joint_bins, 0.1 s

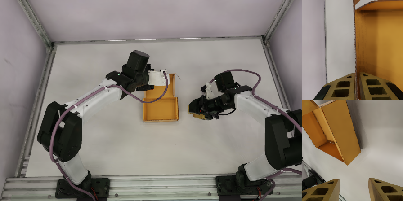R joints 13 89 50 -34 -42 24, 270 -131 85, 6 70 -72, -7 -71 -70, 31. L joints -33 100 76 -19 1 64, 408 29 166, 59 -42 -69, -76 -2 -65, 1. Camera -141 21 943, 49 2 -87, -1 -100 -3

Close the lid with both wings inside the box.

128 128 127 127 128 126 83 128 128 129 127 128 127 0
